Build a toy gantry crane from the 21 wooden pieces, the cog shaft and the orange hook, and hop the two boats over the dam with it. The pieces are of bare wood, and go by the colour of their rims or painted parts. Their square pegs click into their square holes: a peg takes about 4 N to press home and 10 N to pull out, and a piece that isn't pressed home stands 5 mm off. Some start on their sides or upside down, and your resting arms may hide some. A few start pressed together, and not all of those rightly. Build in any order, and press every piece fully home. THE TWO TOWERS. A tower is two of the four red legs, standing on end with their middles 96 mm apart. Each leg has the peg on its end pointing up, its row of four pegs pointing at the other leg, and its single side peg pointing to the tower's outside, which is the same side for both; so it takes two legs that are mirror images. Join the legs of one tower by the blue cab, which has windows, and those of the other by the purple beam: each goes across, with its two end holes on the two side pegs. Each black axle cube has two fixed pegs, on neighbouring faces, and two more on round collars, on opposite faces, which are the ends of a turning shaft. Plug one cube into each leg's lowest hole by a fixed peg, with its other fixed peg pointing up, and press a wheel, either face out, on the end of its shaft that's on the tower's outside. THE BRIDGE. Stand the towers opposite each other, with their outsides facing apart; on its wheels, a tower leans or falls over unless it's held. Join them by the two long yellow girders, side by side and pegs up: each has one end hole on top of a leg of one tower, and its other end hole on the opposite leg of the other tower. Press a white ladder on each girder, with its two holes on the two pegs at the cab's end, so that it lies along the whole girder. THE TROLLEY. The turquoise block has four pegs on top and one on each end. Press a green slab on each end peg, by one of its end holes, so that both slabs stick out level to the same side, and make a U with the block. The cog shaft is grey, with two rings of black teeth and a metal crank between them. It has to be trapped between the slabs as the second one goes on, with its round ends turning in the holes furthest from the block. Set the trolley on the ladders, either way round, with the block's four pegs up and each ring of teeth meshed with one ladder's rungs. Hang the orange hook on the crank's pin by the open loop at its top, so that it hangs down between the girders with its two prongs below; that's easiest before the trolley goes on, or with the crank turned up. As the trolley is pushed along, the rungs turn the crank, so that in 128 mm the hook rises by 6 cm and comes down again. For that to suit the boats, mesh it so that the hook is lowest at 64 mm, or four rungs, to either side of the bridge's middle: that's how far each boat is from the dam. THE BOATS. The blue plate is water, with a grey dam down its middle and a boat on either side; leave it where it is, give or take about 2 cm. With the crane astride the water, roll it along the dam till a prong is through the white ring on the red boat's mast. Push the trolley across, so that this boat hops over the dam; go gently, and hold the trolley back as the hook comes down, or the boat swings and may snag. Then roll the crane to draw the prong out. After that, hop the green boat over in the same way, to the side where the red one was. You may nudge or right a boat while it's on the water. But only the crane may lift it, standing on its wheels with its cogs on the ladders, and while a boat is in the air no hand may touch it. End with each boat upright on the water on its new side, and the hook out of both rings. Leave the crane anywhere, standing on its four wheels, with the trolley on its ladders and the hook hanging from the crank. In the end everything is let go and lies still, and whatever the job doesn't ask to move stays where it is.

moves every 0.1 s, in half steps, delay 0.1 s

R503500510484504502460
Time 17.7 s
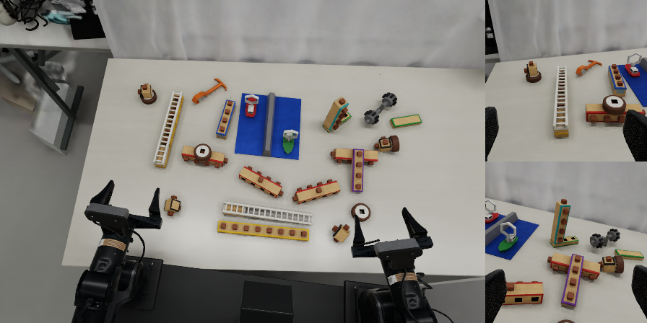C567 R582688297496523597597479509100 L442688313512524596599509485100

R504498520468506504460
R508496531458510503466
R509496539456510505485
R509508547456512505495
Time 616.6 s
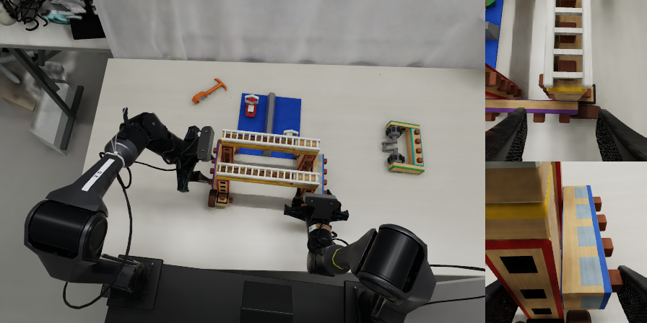C567 R553721322508548587600501490074 L483701328553585496489502401055

hold
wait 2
L518500498
L532498496
L538498498
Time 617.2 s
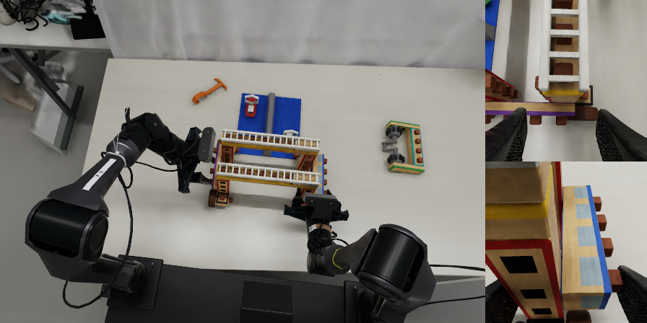C567 R553721322508548587600501490074 L486701326552585493488500401055

L527496507
L524494513504496498500
L524492513506496497500
L526492513506496497500
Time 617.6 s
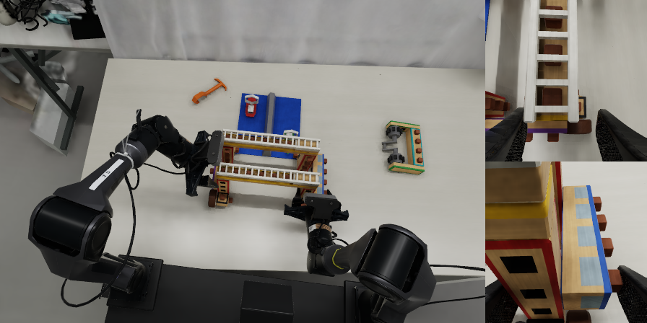C567 R553721322508548587600501490074 L489702325552585492487498401055

L526492513506496497500
L518492516506496497500
L518490516506496497500
L520490516506496497500
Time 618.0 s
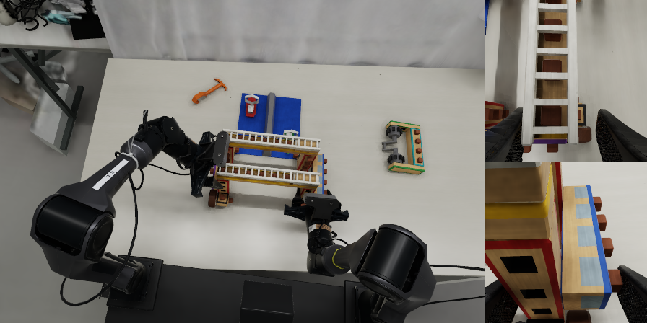C567 R553721322508548587600501490074 L492702324552585492487498401055

L518490514506496497500
L514492515506496497500
L512492515506496497500
L510492517506498497500
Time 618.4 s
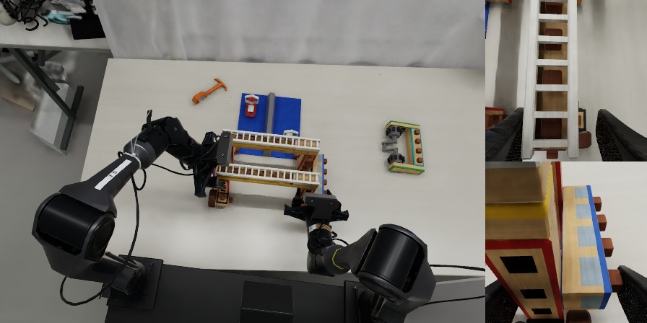C567 R553721322508548587600501490074 L494702324552585492488498401055

L508492517506498497500
L506492515506498497460
L506492513506498497460
L506492513506498497461
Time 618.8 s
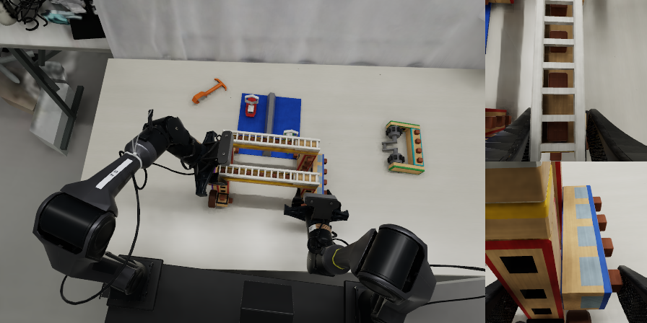C567 R553721322508548587600501491074 L494702326552585494489499401032

L505492506504500498469
L505492506504500498469
L505492506502500498469
L505492506
L504494504
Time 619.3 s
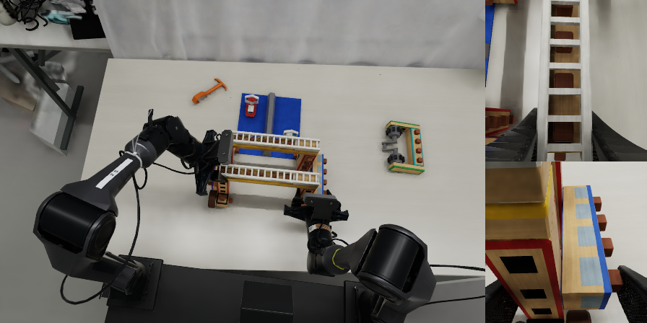C567 R553721322508548587600501491074 L494702326552585493488499401032

L504494504
L504494504
L502494502
L502496502
L502496502
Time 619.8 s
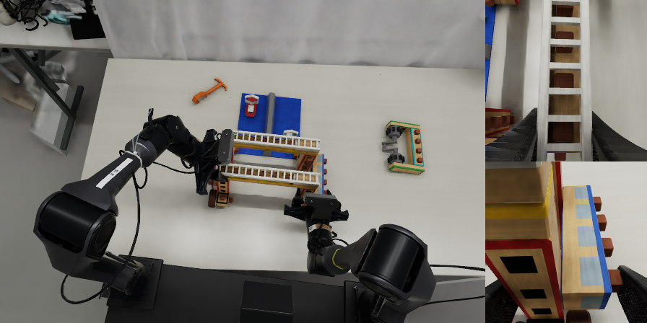C567 R553721322508548587600502490074 L494702326552585494488500401031

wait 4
L502502500
L500504500
L500512496
L497516494496498500490
L497520490
L495524489494500503490
L492528487493500505490
L492532485491500505490
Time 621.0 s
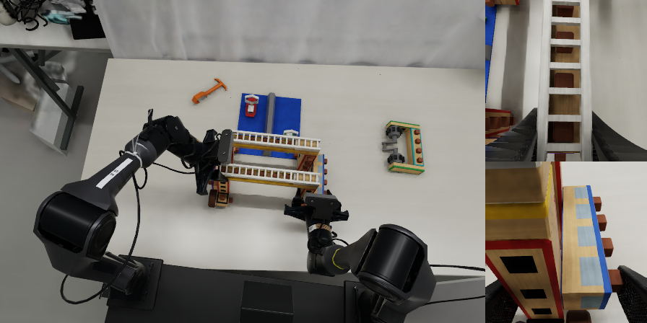C567 R553721322508548587599502490074 L494702326552585494489500401031

L492530485491500505490
L492530485491500505490
L492530485491500505490
L492528485491500505490
L492528485491500507490
L492528485491500507490
L492528487493502505490
L492524487493502505490
L493520489494502505490
L493518489494502505490
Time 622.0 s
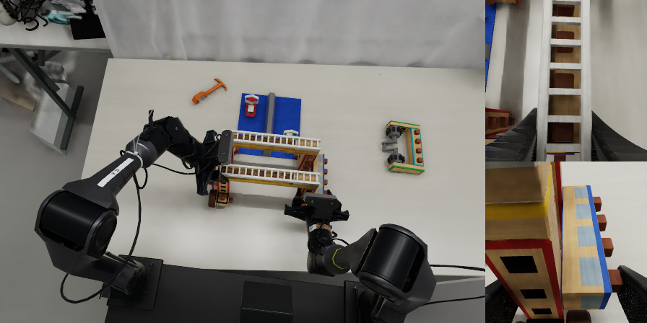C567 R553721322508548587599501490074 L494703326553585494489499401031

L493518489494502505490
L493518489494502505490
L493518489494502505490
L493518489494502505490
L493518489494502505490
L493518489494502505490
L493518489494502505490
L493518489494502505490
L493518489494502505490
L495506494496502502490
L498494500500500498490
L498496500
hold
L498498500500500500524
L498498500500500500524
L498498500500500500519
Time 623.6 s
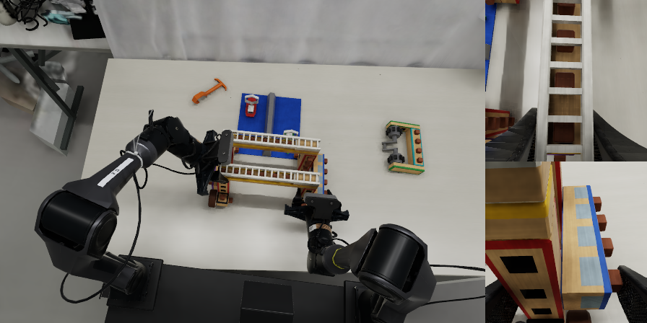C567 R553721322508548587600501490074 L495703326553584494490499401052

L496496500
L496498500
L496498500
L496498500
L496498500
L496498500
hold
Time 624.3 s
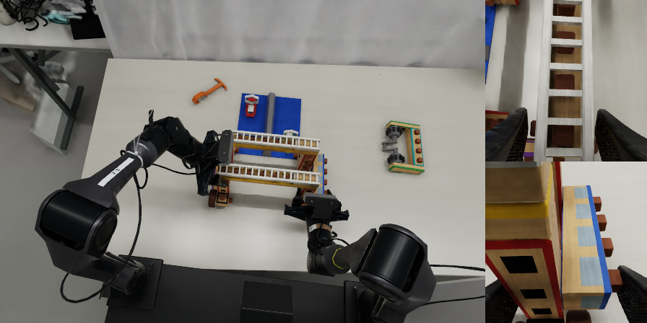C567 R553721322508548587600501490074 L495703326553584493490499401054

hold
hold
hold
hold
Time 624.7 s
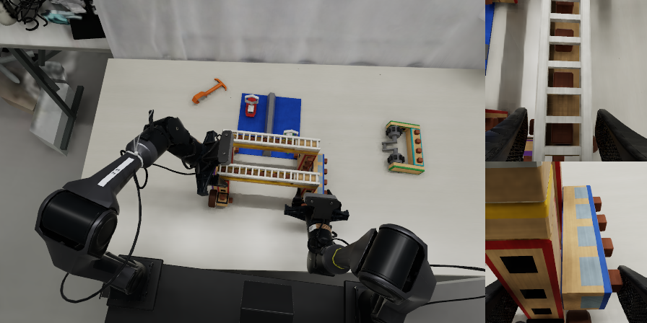C567 R553721322508548587600501490074 L494703326553585493489499401054

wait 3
L482496502
L466494504
L458496505
L468500502
L474502499
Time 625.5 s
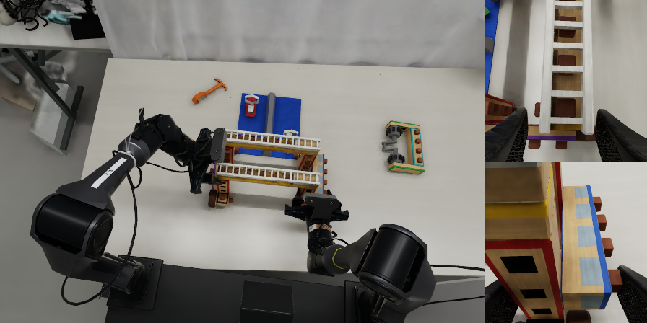C567 R553721322508548587600501490074 L490702327553584494489500401054

L476502499
L476502499
L478504499
L478504499
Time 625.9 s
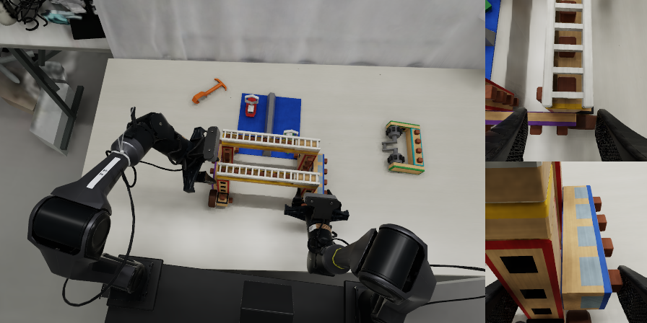C567 R553721322508548587600501490074 L486701327553584494489500401054

L480502498
L480502498
L484502498
L490504497
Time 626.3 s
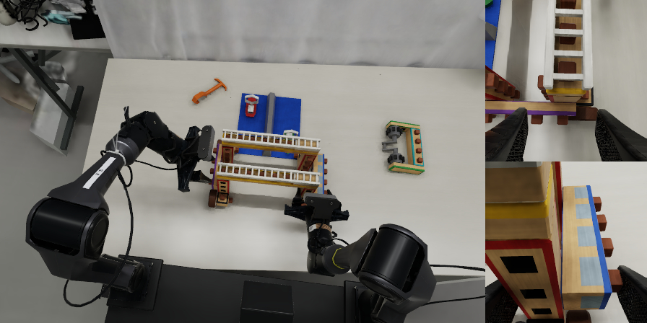C567 R553721322508548587600501490074 L483701328553584494489500401054

L496504496
L498504496
L498504496
L498504496
L498504496
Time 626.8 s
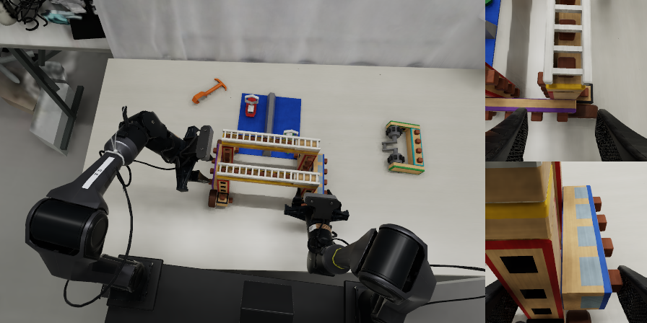C567 R553721322508548587599501490074 L483701328553584494489500401054

L498504498
hold
hold
hold
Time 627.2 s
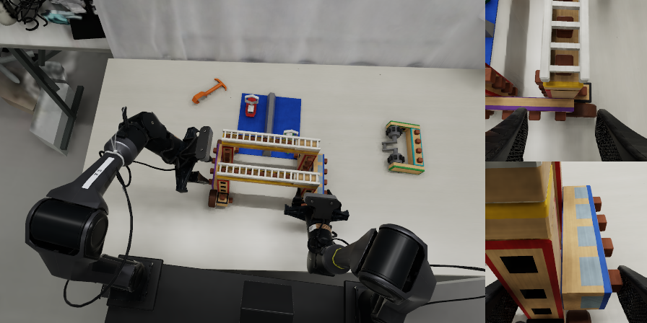C567 R553721322508548587599501490074 L483701327553584493489499401054

L520498498
L536496496
L546496497
L535494504
L531494509
L529496511
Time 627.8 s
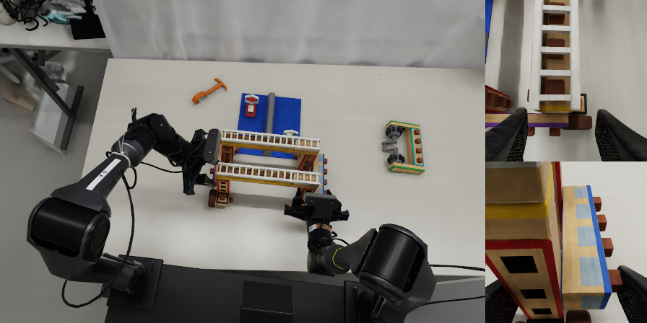C567 R553721322508548587599501490074 L488701325553585492488498401054

L531498509504496500500
L529498509
L523500509
L521498510
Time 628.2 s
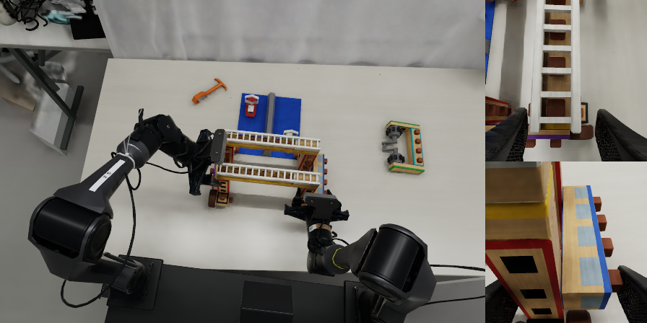C567 R553721322508548587599501490074 L491700325553585493488499401054

L523500509
L523500509
L519500510
L517500510
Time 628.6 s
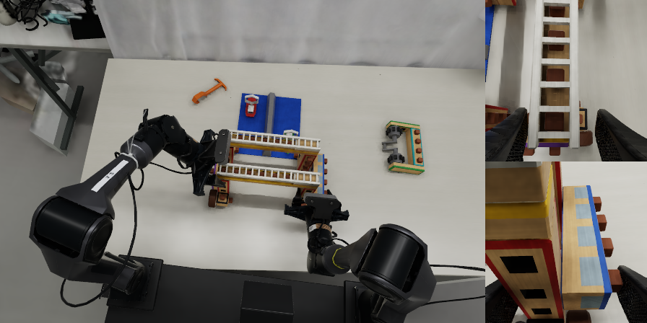C567 R553721322508548587599501490074 L493700325553585493488499401054

L513502511
L511502509
L509502509502498500460
L509502509502498500460
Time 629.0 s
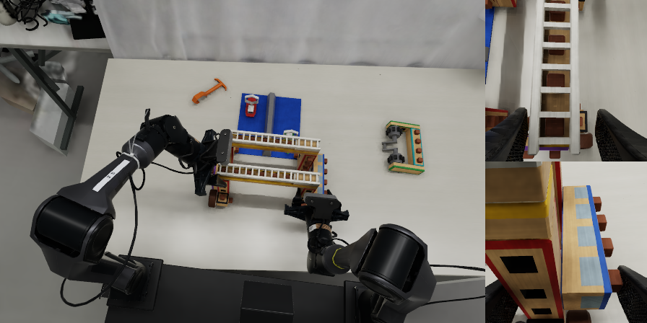C567 R553721322508548587600501490074 L494700325553585493489499401039

L509502507502498500461
L508502501500500498470
L506502501500500498470
L506502501500500500470
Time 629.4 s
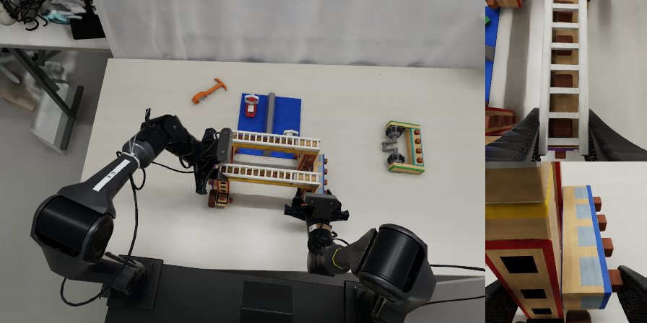C567 R553721322508548587599502490074 L494700326553585495489501401031

L506502499
L506500499
L504500498
L504502498
L504500498
hold
L504500498
L504500498
L504500498
L504500498
L504500498
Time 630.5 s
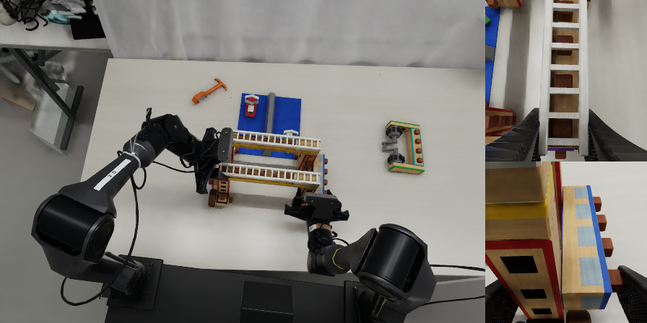C567 R553721322508548587599502490074 L494700326552585495489501401031

hold
L504500498
L504504498
L504506498
L501514494496500500490
L499522492
L499526490492500503490
L497524488492500503490
L496526486490500503490
L494532485491502505490
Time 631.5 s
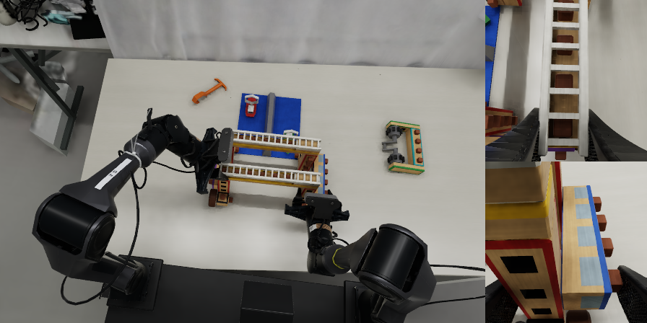C567 R553721322509548587599501489074 L494701327553585495489501401031

L494536483489502505490
L492540481487502506490
L492538481487502506490
L492538481489502505490
L492536481489502505490
L492536481489502505490
L492538481489502505490
L492538479487502506490
L492538481489502505490
L492538481489502505490
L492538481487502506490
L492538481487502506490
L492538479489502505490
L492536481489502505490
L492536481489502505490
L500500500500500500490
hold
L500504498
L500504498
R496500500 L496504498498500500514
R494500501500500498490 L494504499
R492500501 L492504499498500500496
R494500501500502498490 L486500504500498500487
L484506502500498502494
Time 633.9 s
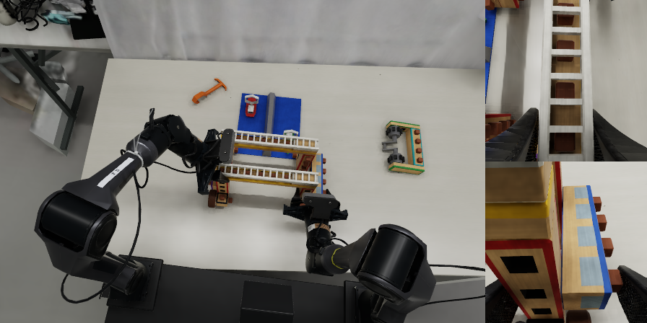C567 R552721322508549587600501491074 L495702326552585493489499401032

L482516498496498504500
L479522496494500505500
L479526492493500507500
L477528493493500507500
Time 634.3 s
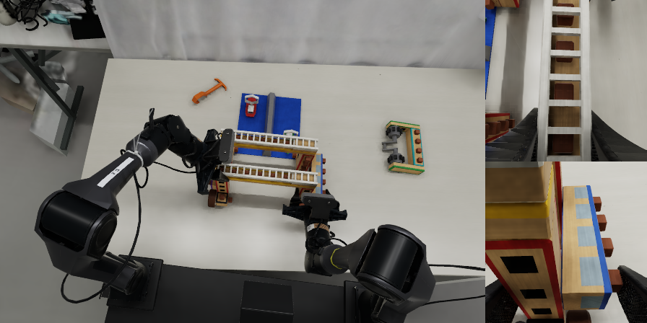C567 R552721322509549587600500490074 L495702326552585493489499401032

L475524493495500507500
L473522493494500505500
L479518494494500505500
L485516492496500504500
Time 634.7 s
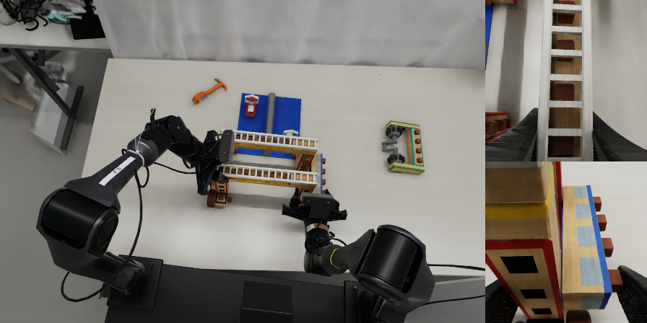C567 R552721322509549587600499490074 L494703326552585493489498401032

L483516492496500504500
L479516494496500504500
L479516494496500504500
L479516494496500504500
L479516494496500504500
L479516494496500504500
L483516492496500504500
L483514494496500504500
L485512494496502504500
L485512494497502506500
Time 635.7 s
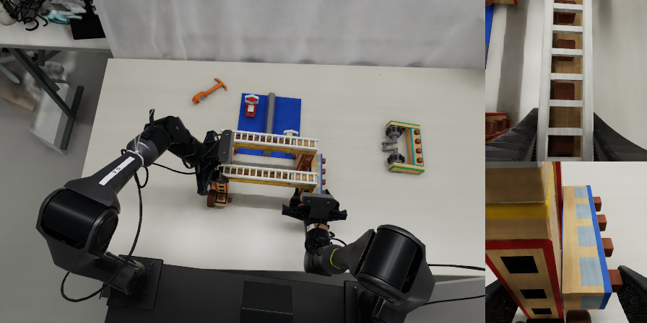C567 R552721322509549587600499490074 L494704326553585493490498401032

L485512494497502506500
L487512493496500504500
L487512493496502504500
L487510495
L487508495
L487510495
L487510495
L487510495
L487510495
L487510493
L487510493
L487510495
L487510495
L494506497498500502500
L500504496
L500506498
L500506496
L500506496498502500522
L498506496498502500522
L502496502502500498512
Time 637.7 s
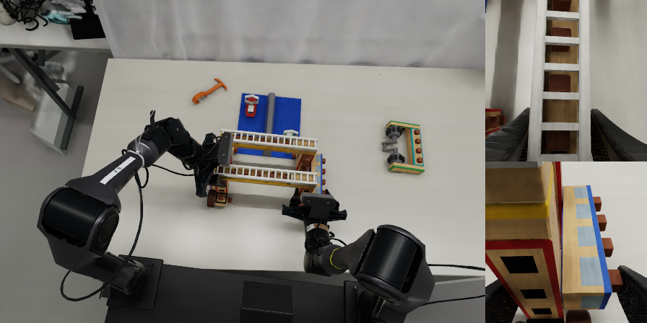C567 R552721322509549587600499490074 L493706324551586490488495401053

L505490509
L505490509
L505492507
L491486509
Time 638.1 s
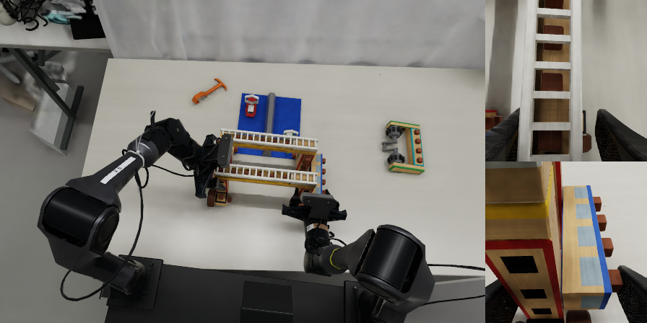C567 R552721322509549587600500490074 L493706324551586490488495401054

L477482511
L463482510
L460480507
L468478500504506500500
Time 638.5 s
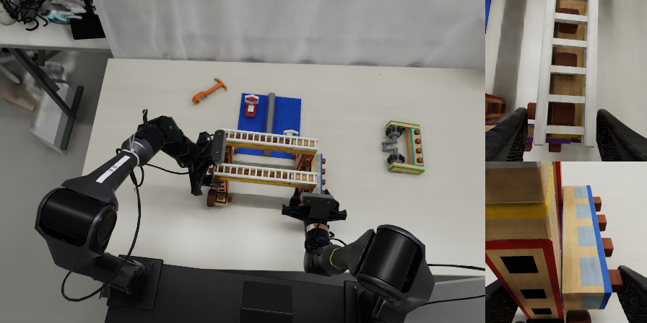C567 R552721322509549587600500490074 L488706327551586491493494400054

L483480496504508498500
L487480495504508498500
L488480497504508498500
L488480497504506498500
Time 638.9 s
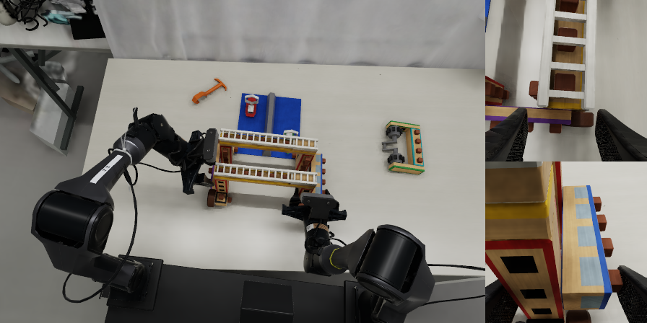C567 R552721322509549587600500490074 L484705327551586491492494400054

L488480497506506497500
L488478499506506497500
L488480497506508497500
L492482497504508498500
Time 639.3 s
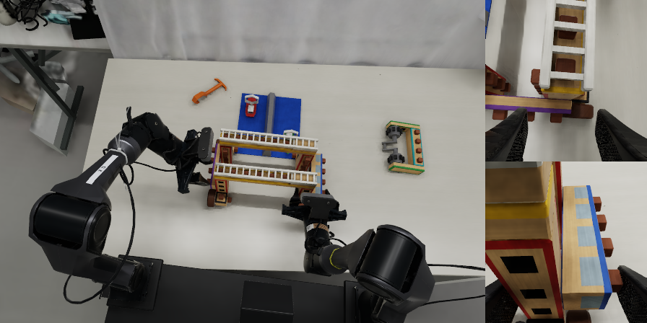C567 R552721322509549587600500490074 L482704327551586491493494400054

L498482496504506498500
L502482498504506498500
L504482498506506497500
L504482498506506497500
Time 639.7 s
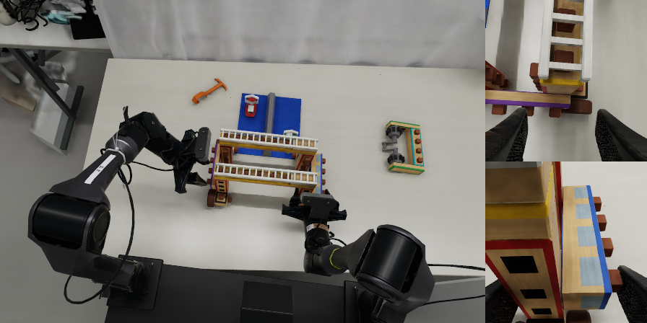C567 R552721322509549587600500490074 L481704327551586490492493401054

L504482498506506497500
L504486500504506498500
L504490502
L504494502
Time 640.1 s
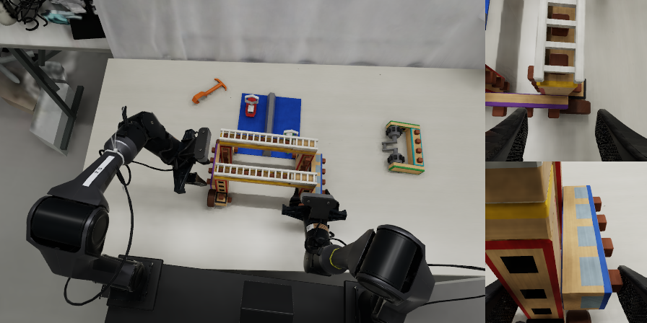C567 R552721322509549587600500490074 L481702326551585490490495401054

L502496502
hold
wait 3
L505498526
L510496549502498500500
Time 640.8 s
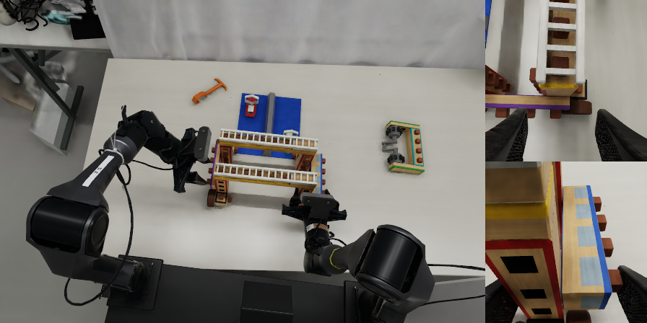C567 R552721322509549587600500490074 L481701328552585491489497401054

L512498567504498500500
L510504569
L505508546
L503510540
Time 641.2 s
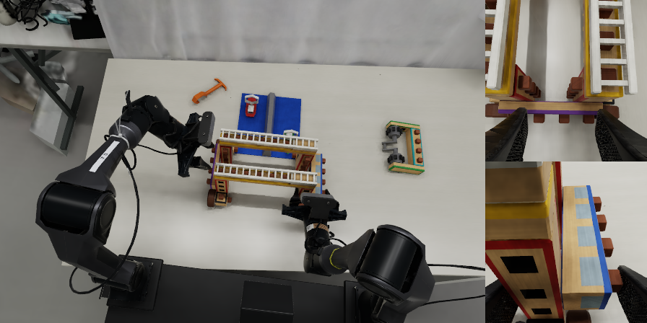C567 R552721322509549587600500490074 L484700337553585494488501401054

L503508540498498500500
L503508542
L501510528
L501510524
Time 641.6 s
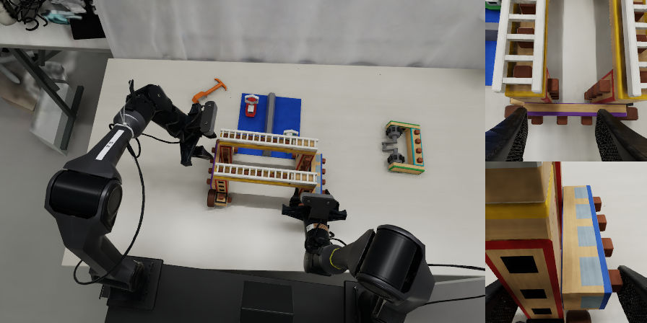C567 R552721322509549587600500490074 L485699345553585495488502401054

L499510522
L499508522
L498510520498498502500
L498510518
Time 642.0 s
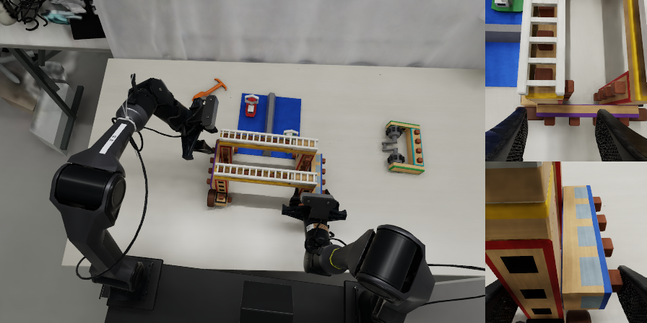C567 R552721322509549587600500490074 L486699348553585495488502401054

L498510518
L500510518
L500512514
L497512508
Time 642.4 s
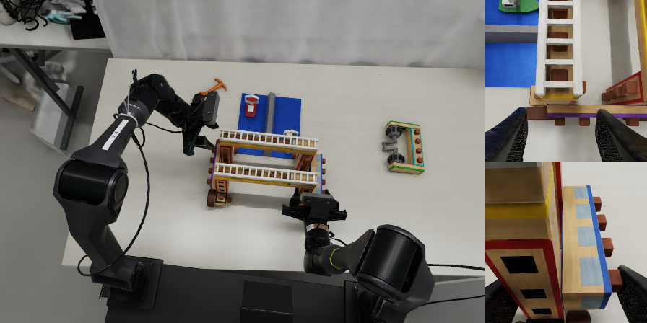C567 R552721322509549587600500490074 L486699351553585496488503401054

L496512504
L496512502
L496512502
L496512500
